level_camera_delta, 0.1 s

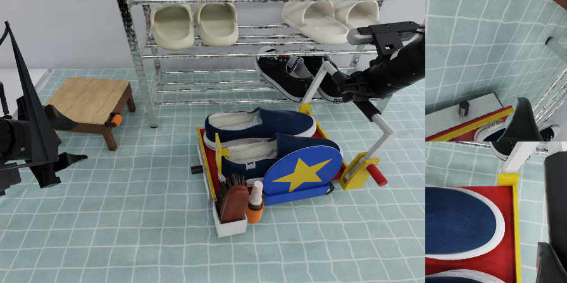R 283 333 448, -11 82 56, 98 -1 20, 22. L -248 343 327, 27 74 62, -34 -53 77, 55. Camera 538, -1 72 69, 100 1 0

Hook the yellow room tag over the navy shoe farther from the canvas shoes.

R490500498500500500478 L500493502502500500501
